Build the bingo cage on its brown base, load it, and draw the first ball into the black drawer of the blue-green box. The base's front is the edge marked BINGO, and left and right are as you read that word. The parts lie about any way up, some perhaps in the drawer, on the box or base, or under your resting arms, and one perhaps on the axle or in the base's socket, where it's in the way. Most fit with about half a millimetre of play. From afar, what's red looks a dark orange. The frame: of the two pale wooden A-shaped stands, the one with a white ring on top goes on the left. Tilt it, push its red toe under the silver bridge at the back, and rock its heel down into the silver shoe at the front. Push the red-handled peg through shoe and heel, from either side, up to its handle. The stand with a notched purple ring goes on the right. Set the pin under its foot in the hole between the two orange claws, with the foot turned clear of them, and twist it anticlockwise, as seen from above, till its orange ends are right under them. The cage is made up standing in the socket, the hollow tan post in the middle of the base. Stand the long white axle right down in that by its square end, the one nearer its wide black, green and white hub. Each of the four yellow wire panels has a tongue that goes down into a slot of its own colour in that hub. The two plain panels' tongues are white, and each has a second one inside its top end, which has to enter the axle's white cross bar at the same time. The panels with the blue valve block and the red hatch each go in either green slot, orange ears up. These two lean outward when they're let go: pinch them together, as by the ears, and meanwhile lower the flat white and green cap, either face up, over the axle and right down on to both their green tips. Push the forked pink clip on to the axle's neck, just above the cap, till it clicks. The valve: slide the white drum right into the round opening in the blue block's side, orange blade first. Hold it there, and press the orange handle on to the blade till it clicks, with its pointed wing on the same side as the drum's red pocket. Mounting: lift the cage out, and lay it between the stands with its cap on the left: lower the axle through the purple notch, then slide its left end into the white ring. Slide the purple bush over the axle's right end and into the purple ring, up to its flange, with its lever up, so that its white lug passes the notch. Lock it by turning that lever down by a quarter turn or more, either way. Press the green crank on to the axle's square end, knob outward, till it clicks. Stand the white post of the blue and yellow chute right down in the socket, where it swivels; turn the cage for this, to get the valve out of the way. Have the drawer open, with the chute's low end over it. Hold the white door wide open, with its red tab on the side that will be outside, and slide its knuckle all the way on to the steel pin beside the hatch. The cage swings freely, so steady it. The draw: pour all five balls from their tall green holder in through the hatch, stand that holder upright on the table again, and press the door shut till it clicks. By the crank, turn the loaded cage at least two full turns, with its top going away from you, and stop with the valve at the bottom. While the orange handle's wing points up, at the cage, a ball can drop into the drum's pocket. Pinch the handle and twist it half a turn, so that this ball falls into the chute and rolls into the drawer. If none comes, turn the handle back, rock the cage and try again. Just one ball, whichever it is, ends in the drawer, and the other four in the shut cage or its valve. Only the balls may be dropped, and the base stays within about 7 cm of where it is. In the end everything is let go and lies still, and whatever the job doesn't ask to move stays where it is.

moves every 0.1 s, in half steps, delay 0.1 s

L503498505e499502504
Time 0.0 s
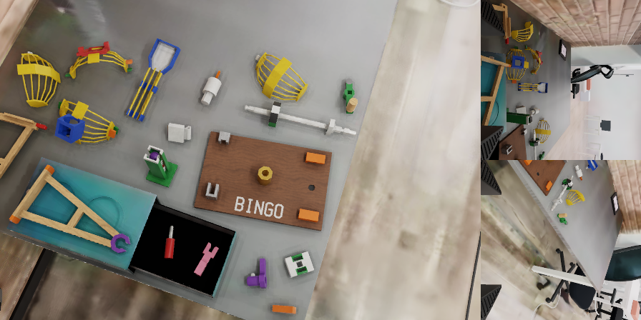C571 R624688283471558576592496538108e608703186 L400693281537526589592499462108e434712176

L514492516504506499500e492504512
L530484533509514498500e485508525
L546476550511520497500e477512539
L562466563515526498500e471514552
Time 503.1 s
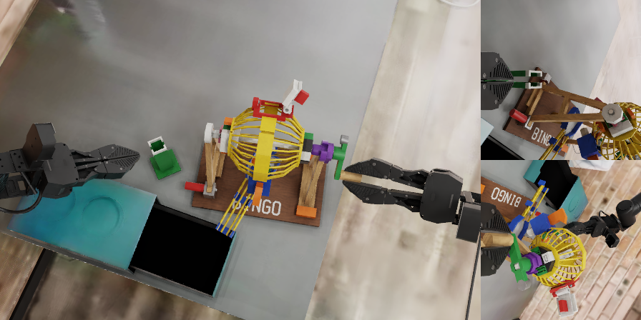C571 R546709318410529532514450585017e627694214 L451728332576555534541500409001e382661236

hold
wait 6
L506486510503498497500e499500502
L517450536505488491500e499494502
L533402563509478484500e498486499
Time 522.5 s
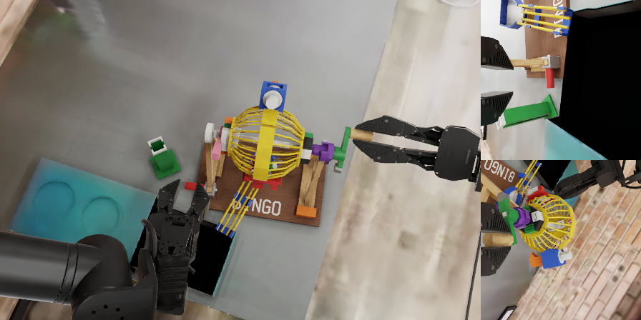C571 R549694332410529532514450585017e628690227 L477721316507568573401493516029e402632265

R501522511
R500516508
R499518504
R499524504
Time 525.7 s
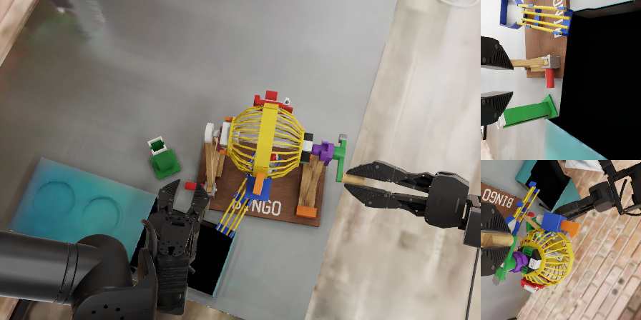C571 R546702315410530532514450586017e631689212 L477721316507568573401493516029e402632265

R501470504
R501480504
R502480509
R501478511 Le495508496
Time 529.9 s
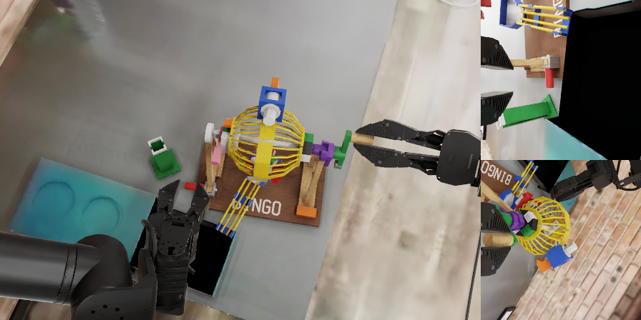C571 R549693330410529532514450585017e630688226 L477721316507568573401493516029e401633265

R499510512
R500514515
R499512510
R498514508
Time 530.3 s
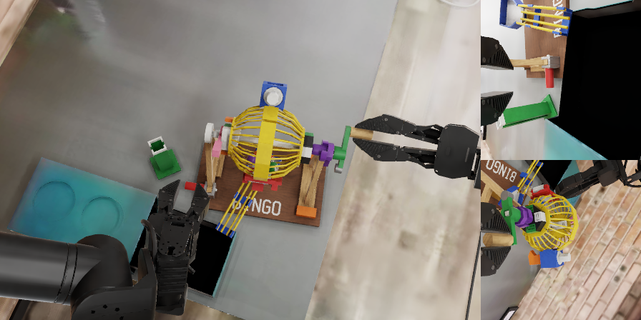C571 R549695333410530532514450586017e629689228 L477721316507568573401493516029e401633265

R499518510
R498512506
R499514504
R499520504
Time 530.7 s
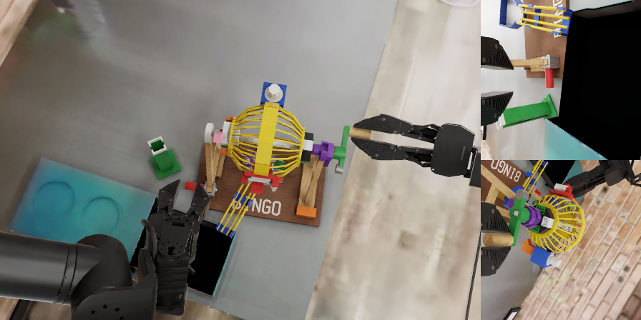C571 R549699335410530532514450586017e627691230 L477721316507568573401493516029e401633265

R499516502
R498516499
R497520497
R497516497
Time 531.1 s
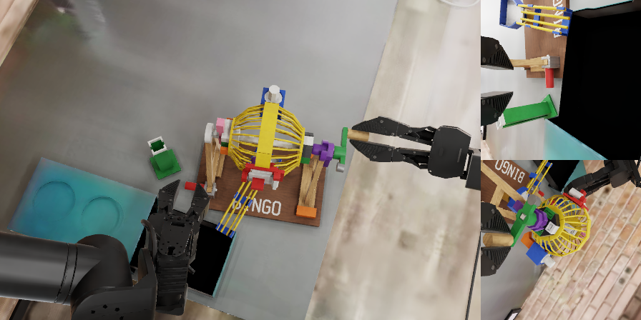C571 R549703335410530532513450585017e626693230 L477721316507568573401493516029e401633265

R498516493
R499522489
R498518491
R497516487
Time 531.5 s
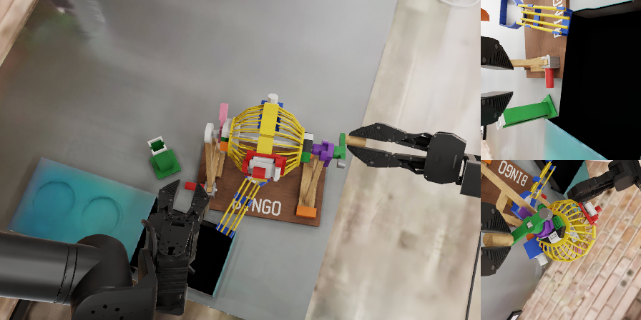C571 R549706334410530531513450585017e625694228 L477721316507568573401493516029e401633265

R497518482
R497514487
R498512485
R496512478
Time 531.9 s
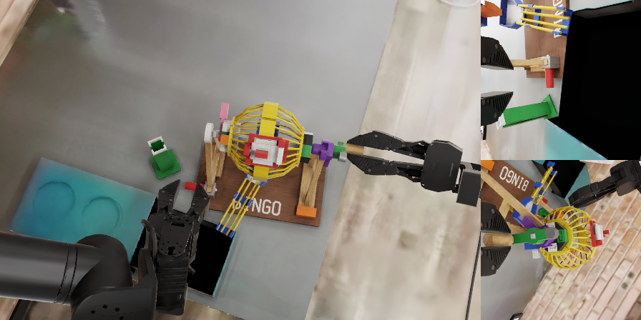C571 R548709331410529532514450586017e625694226 L477721316507568573401493516029e401633265

R497510482
R498508479
R497506474
R498504479
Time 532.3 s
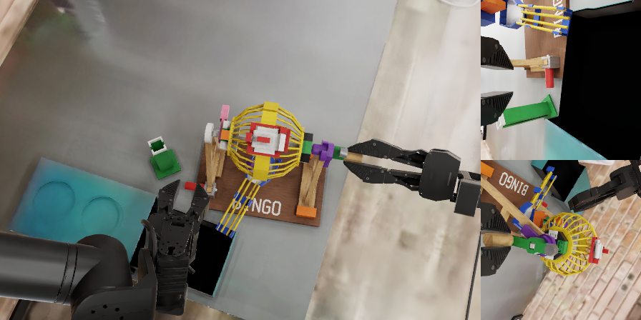C571 R548711328410529532514450585017e626694223 L477721316507568573401493516029e401633265

R498502479
R495498474
R495498480
R496494478
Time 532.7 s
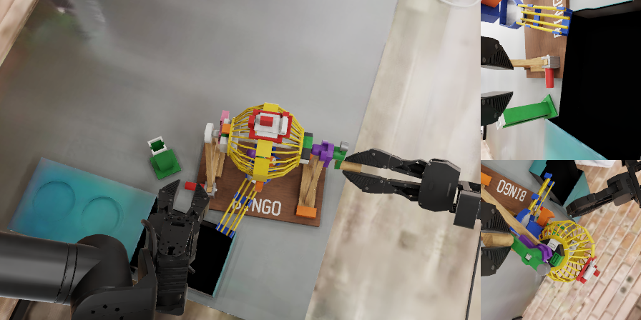C571 R547711324410529532514450585017e627693219 L477721316507568573401493516029e401633265

R497490474
R497492481
R497488482
R497484481
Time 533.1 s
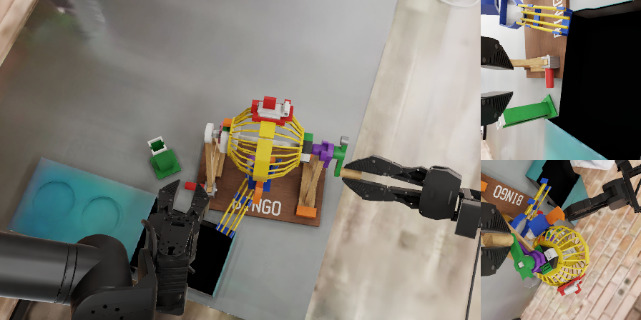C571 R547710320410530532514450586017e629692216 L477721316507568573401493516029e401633265

R496486484
R495482486
R496476484
R497480489
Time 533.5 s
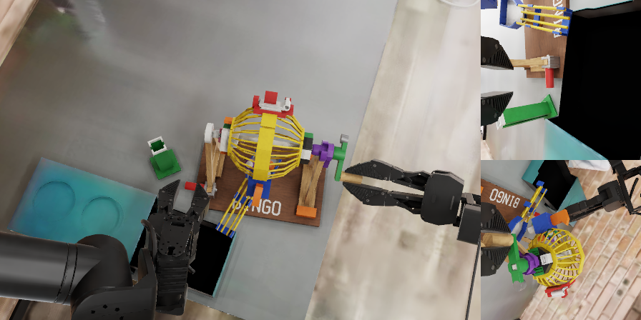C571 R546707317410530532514450586017e630690214 L477721316507568573401493516029e401633265

R498478493
R498474493
R497476495
R499476498
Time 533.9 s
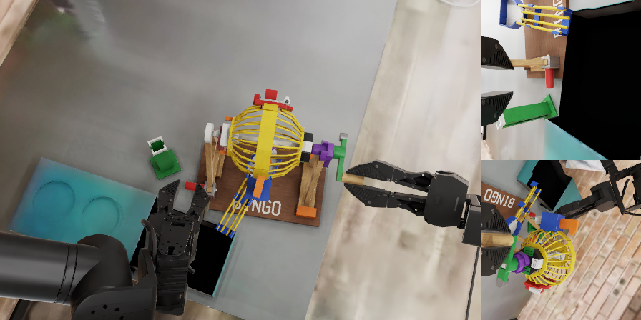C571 R546703316410530532514450586017e632688213 L477721316507568573401493516029e401633265

R500472500
R500476500
R501480504
R500476508
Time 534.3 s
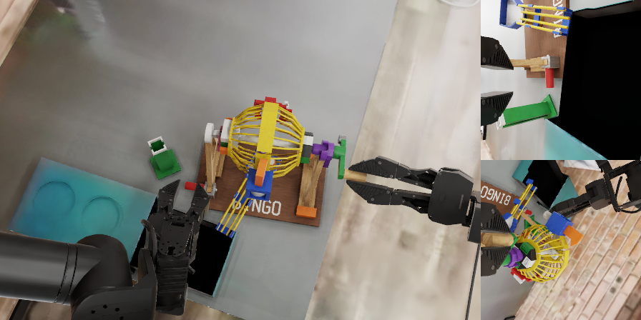C571 R546699316410530532514450586017e633686213 L477721316507568573401493516029e401633265

R500478508
R501476513
R502476517
R503482513
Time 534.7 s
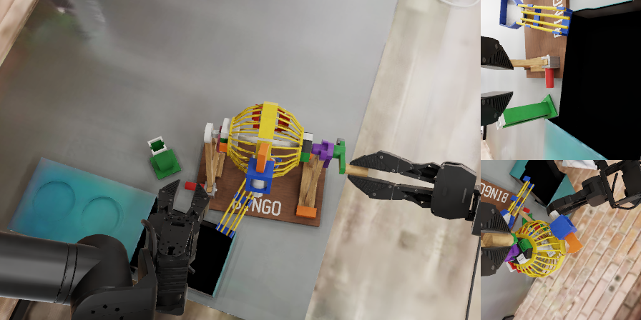C571 R546695317410530531514450586017e633685215 L477721316507568573401493516029e401633265

R504486516
R502486521
R503488518
R503492518
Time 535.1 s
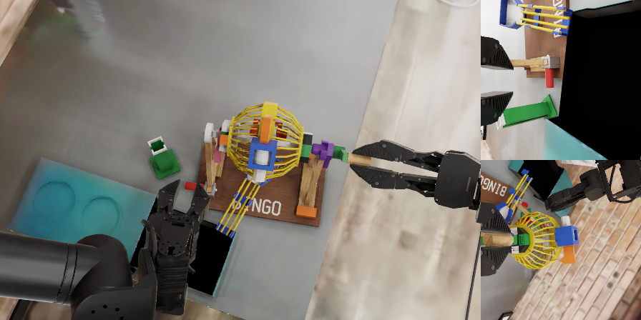C571 R547692321410529532514450586017e634685218 L477721316507568573401493516029e401633265

R504494524
R503496519
R503500519
R504502524
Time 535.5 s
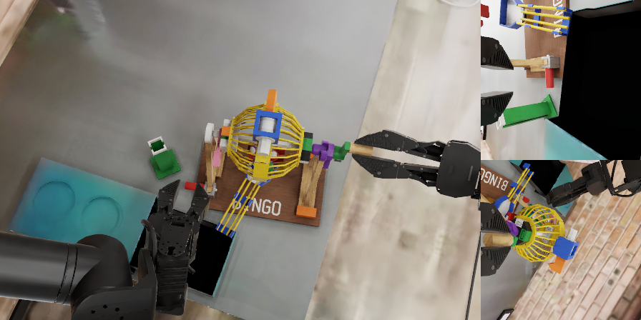C571 R547691325410529532514450585017e633685222 L477721316507568573401493516029e401633265

R503502518
R502506517
R502508521
R500506515
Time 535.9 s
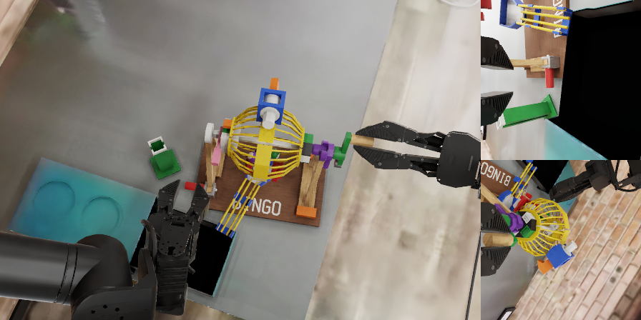C571 R548692329410529532514450585017e632686225 L477721316507568573401493516029e401633265

R501510513
R502514517
R501510513
R499512510
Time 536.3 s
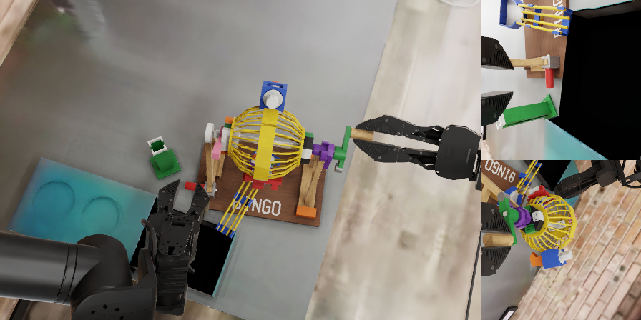C571 R549695332410530532514450586017e630688228 L477721316507568573401493516029e401633265

R499518512
R498514508
R498514506
R498518506
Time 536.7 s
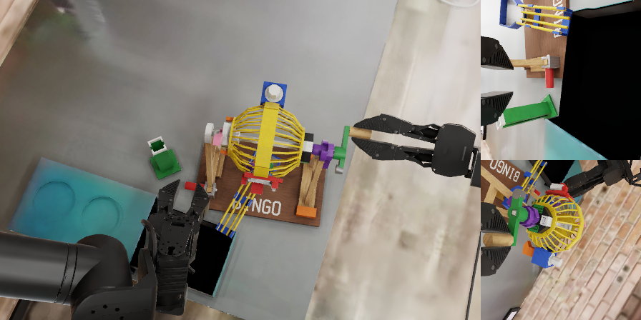C571 R549698334410530532514450586017e628690229 L477721316507568573401493516029e401633265

R499514504
R498514499
R498518499
R498516499
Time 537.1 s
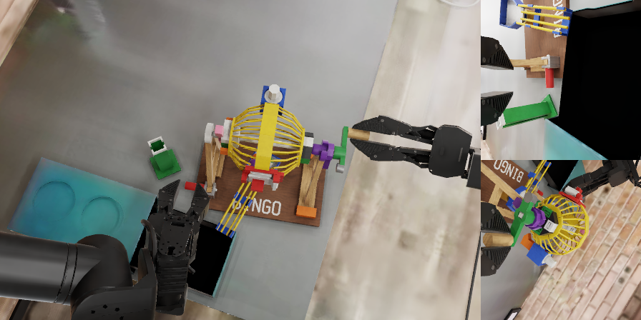C571 R549702335410530532514450586017e627691230 L477721316507568573401493516029e401633265

R497518495
R498520491
R498518491
R497516489
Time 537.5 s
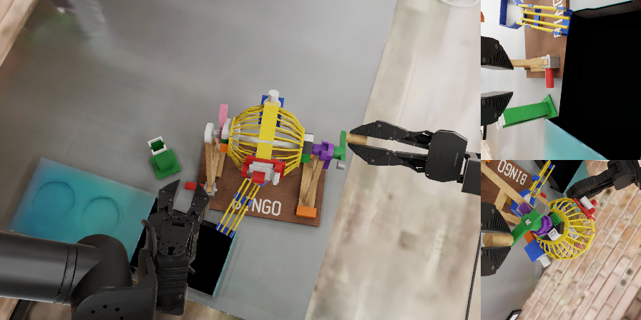C571 R549705334410530532513450585017e626692229 L477721316507568573401493516029e401633265

R497516487
R497516487
R497512487
R497510487
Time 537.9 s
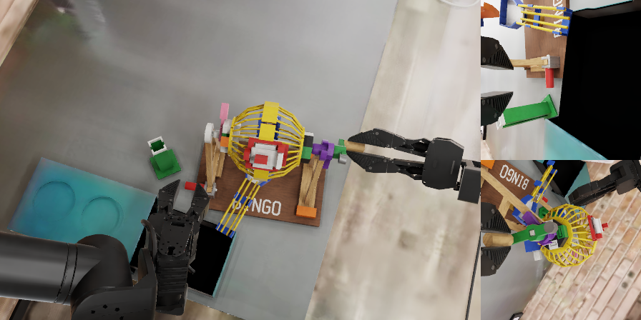C571 R549709332410530531514450586017e626693227 L477721316507568573401493516029e401633265

R497510487
R497508487
R497506487
R497504487
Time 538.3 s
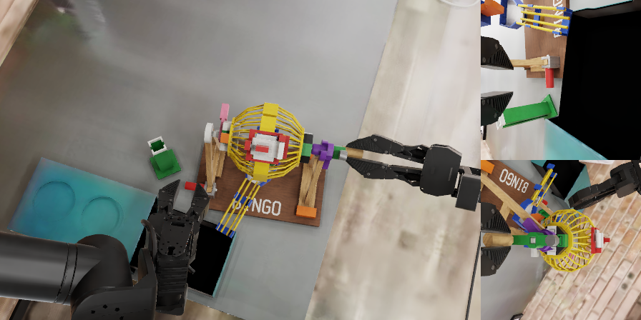C571 R548710330410529532514450586017e626693225 L477721316507568573401493516030e401633265

R499504487
R499504489
R499502489
R498502491
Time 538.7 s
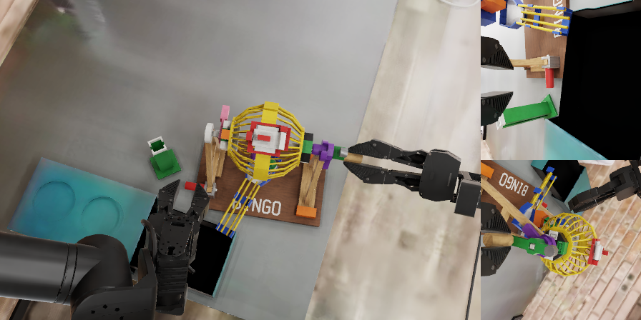C571 R548711328410529532514450586017e627693223 L477721316507568573401493516030e401633265

R498502491
R498502491
R498502491
R500500494
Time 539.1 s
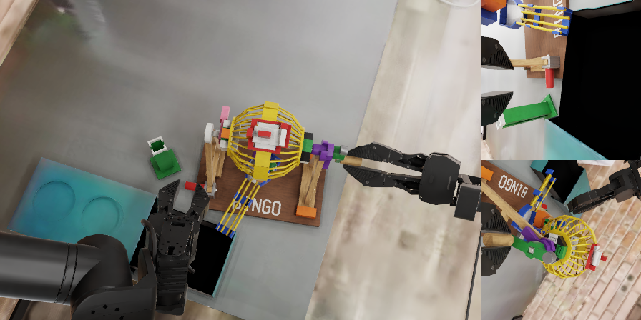C571 R548711327410529532514450586017e627693222 L477721316507568573401493516030e401633265

R500500494
R498500493
R498500491
R498500491
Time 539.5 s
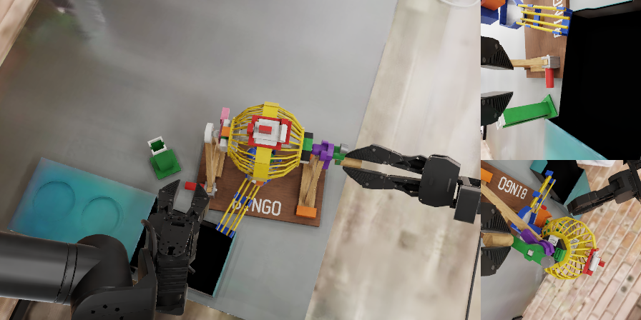C571 R547711326410529532514450586017e627693221 L477721316507568573401493516030e401633265

R500500494
R500500494
R498500493
R498500491
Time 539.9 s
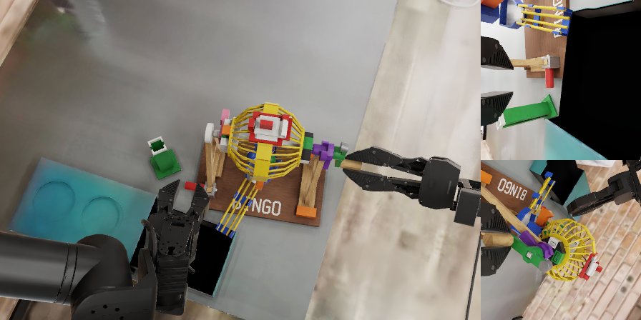C571 R547711325410529532514450586017e628692221 L477721316507568573401493516030e401633265

R498500491
R499500496
hold
hold
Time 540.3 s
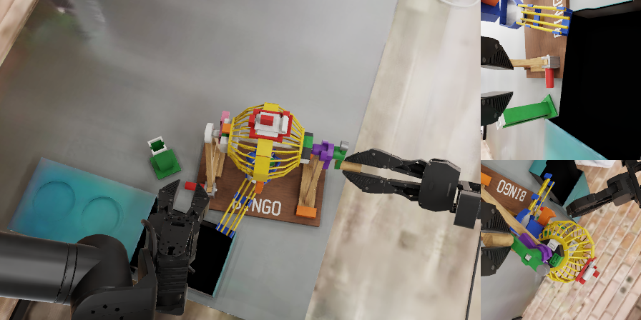C571 R547711324410529532514450585017e628692220 L477721316507568573401493516030e401633265

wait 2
L512496501e511498511
L543482501503500503500e542496536
L586466497505500504500e580498563
L624460478e608504575
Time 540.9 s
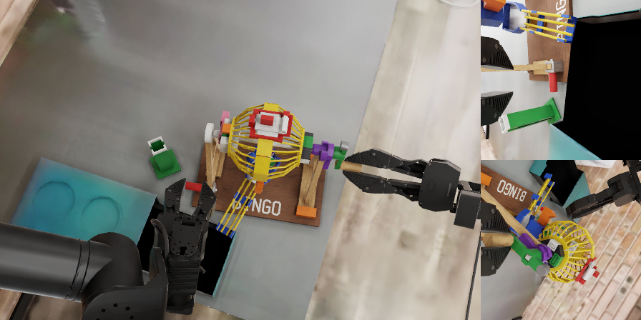C571 R547711324410529532514450585017e628692220 L482719316505567574401491515030e407633270

L638462457501504496500e620512570
L623470445498504493500e606516552
L581482454497502495500e571514530
L536492481e530508512
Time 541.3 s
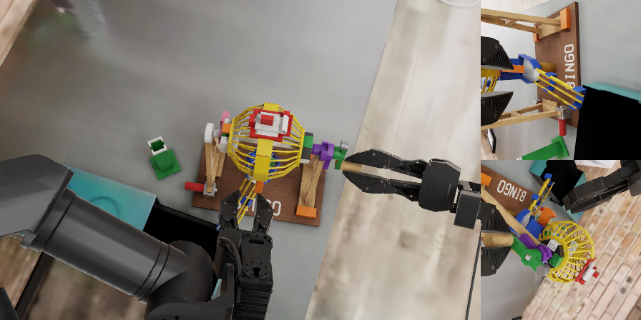C571 R547711324410529532514450585017e628692220 L505712308506567574402492516030e427635282

L509498496
hold
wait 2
L501510511e498504499
L504530532e499512502
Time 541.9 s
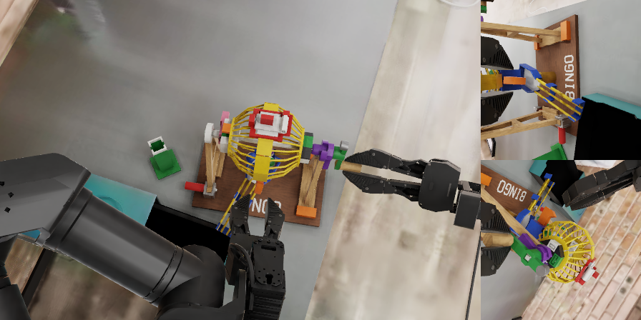C571 R547711324410529532514450585017e628692220 L508712307507567574402493516030e431636284

L502536538e499516502
L499522520e499508502
L499508504
hold
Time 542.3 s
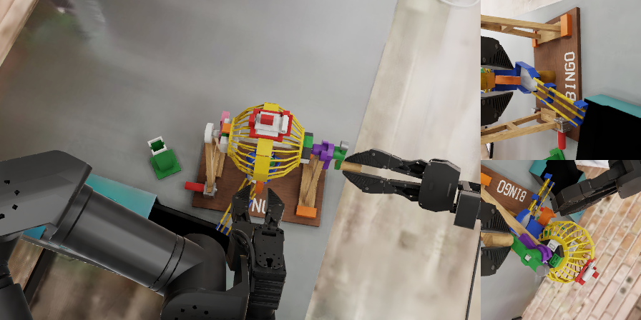C571 R547711324410529532514450585017e628692220 L509716312507567574401493515030e431638284

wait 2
L501506502498504501500
L502510507
L497506510499502502500
L498508508
